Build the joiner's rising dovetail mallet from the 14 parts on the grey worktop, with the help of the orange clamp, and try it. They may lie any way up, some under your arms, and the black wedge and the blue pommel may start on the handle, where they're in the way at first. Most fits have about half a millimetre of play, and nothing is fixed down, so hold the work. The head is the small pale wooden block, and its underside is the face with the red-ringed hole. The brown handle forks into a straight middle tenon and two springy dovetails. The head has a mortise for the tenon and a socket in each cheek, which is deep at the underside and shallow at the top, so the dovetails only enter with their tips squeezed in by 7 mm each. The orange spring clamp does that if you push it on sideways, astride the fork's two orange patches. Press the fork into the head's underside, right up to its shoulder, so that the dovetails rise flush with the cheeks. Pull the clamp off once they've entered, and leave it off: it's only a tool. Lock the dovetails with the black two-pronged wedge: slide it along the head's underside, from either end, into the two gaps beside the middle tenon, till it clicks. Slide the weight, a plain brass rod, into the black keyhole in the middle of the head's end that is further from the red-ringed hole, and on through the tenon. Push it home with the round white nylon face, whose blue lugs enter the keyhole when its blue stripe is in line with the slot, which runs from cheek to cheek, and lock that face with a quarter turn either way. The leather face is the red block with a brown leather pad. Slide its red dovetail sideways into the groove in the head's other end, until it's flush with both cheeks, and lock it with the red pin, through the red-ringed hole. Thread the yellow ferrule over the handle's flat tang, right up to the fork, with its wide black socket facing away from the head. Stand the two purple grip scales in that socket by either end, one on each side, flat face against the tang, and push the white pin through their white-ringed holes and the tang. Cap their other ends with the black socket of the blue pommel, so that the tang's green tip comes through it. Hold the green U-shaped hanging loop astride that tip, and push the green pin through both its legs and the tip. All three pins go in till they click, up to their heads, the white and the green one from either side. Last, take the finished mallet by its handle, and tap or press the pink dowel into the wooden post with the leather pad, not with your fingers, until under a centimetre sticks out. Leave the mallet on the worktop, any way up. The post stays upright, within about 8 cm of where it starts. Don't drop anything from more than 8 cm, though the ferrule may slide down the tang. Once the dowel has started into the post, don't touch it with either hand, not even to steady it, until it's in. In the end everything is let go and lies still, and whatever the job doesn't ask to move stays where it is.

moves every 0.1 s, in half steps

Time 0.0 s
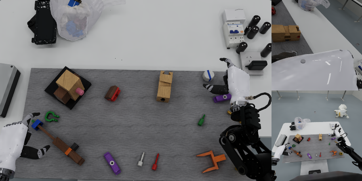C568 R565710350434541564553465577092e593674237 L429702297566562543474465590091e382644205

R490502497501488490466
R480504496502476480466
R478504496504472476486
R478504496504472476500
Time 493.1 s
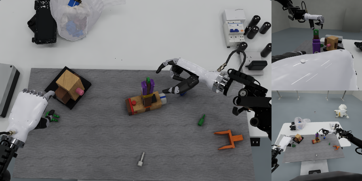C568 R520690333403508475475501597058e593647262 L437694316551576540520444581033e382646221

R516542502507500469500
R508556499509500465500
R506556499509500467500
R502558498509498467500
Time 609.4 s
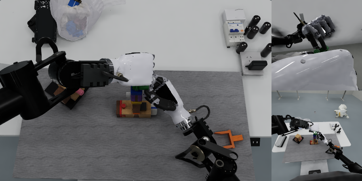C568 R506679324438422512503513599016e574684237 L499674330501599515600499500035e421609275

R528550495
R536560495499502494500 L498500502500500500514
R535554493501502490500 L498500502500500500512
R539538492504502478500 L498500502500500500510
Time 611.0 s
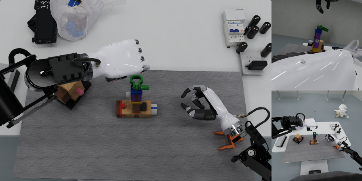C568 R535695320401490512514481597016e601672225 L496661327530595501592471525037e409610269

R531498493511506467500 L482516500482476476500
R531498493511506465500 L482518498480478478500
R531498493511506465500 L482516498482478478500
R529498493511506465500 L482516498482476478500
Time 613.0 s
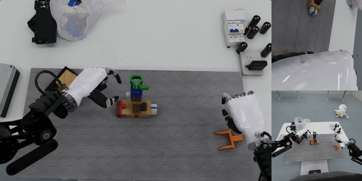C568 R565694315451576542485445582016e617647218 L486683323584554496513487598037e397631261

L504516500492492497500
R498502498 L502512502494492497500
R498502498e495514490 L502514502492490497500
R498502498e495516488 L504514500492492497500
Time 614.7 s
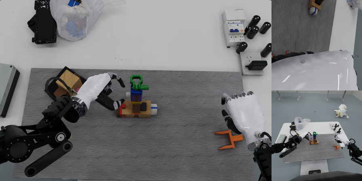C568 R564695314451577542485445582016e617650216 L488692324587550501500497600037e402637264

L536552495
L522532494
L520528494
L518528498
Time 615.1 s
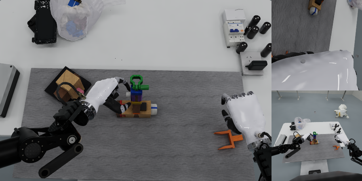C568 R564695314451577542485445582016e617650216 L494701324587550501500498600037e407643266

L520530496
L512518497
L510516497
L510514499
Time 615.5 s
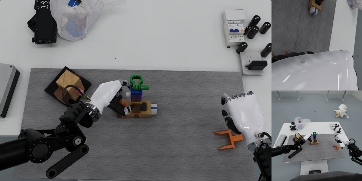C568 R564695314451577542485445582016e617650216 L496705324587550501500498600037e410646266

L510514497
L506508497e503518494
L504508498e501518492
L504516496
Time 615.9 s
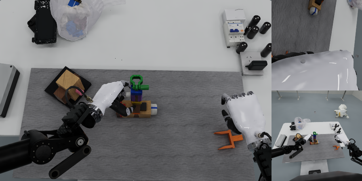C568 R564695314451577542485445582016e617650216 L497706324587550501500497600037e411648265

L506514497
L508510499
L506510499
L504506498500500500461
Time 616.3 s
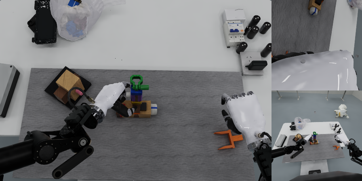C568 R564695314451577542485445582016e617650216 L498708324587550501500498600032e412650265

L502502498500500500461
L500500498500500500476
L500500498500500500476
L500500500500500500476
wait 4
L500472500
L500442500
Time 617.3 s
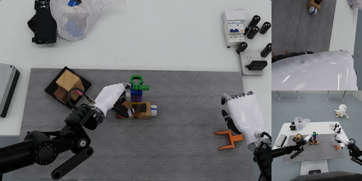C568 R564695314451577542485445582016e617650216 L498706323586550500500500600028e411648265

L480432496510514497490
L455440492520526494490
L431466488522528494490
L426482485522528496490
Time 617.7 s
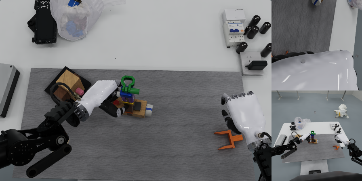C568 R564695314451577542485445582016e617650216 L491696319588547489519487597028e401642261

L422494485520528498490
L425496489518524496490
L447496497512514499490
L458500502508508499490
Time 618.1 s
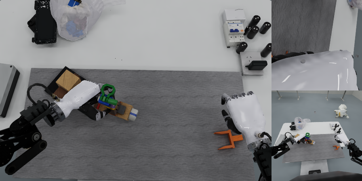C568 R564695314451577542485445582016e617650216 L479696317586547480534477591028e394639255

L464496503508510497490
L462500506506508499490
L471498507506506499490
L479498510
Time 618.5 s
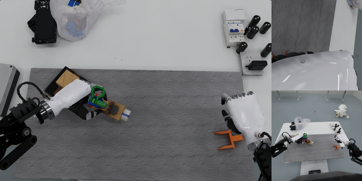C568 R564695314451577542485445582016e617650216 L473697317585548477539474588028e393639254

L485498511
L489496511
L491496511
L493496509e499510494
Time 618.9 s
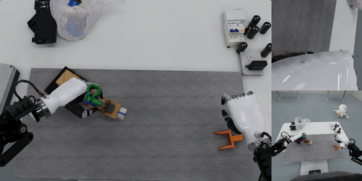C568 R564695314451577542485445582016e617650216 L470698319585548477539473588028e393639254

L495496509e499510494
L494502505
L496500504
L500494504
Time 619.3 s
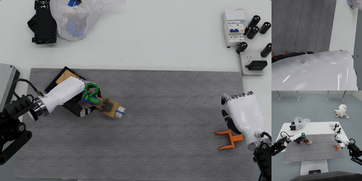C568 R564695314451577542485445582016e617650216 L468698320585548477539473588028e393641253

L502494504
L502492504
L502492502
L504492502
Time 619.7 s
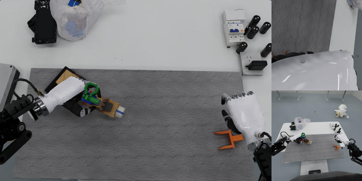C568 R564695314451577542485445582016e617650216 L469698320585548477539473588028e393641253

L502494502
L500496502
hold
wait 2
L489498507
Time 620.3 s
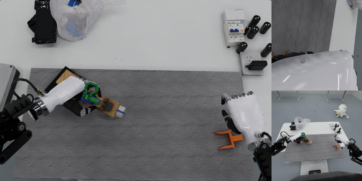C568 R564695314451577542485445582016e617650216 L469697320585547477539473588028e393641253

L477498512500502500490
L475500514
L481500512
L487500509
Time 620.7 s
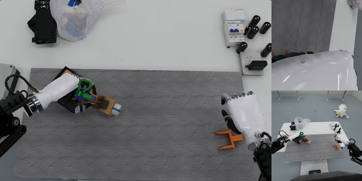C568 R564695314451577542485445582016e617650216 L464697322585547476540473588028e393640254

L485502511
L485502513
L485502513
L491502509
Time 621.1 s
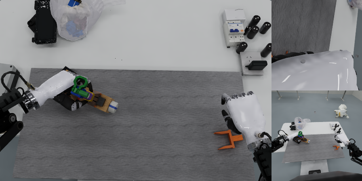C568 R564695314451577542485445582016e617650216 L462697324585547476540473588028e394641254

L491502507e501512494
L491500507e501514494
L488508501
L490510501
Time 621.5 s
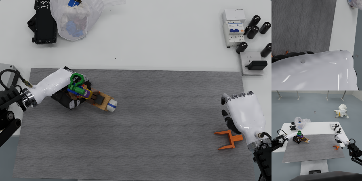C568 R564695314451577542485445582016e617650216 L460696326585547476540472587028e394642254

L488506505
L487506507
L490504505
L494504503
